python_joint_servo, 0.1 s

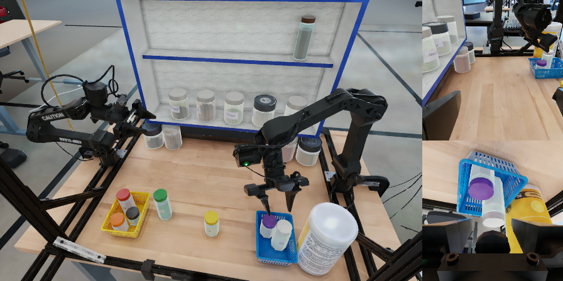R joints 19 99 70 -62 -38 -91, -197 -210 133, -57 -22 -79, 34 -94 2, 58. L joints 5 9 23 -24 5 1, -1 239 257, -1 -98 -18, -100 1 1, 79. Camera -604 -89 740, 74 14 -66, 16 -99 -2
right.servo_j([0.333, 1.735, 1.228, -1.087, -0.671, -1.586])
right.gripper.move(0.058)
left.servo_j([0.082, 0.164, 0.402, -0.413, 0.080, 0.018])
left.gripper.move(0.079)

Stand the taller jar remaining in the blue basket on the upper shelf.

right.servo_j([0.339, 1.744, 1.211, -1.082, -0.705, -1.623])
left.gripper.move(0.080)
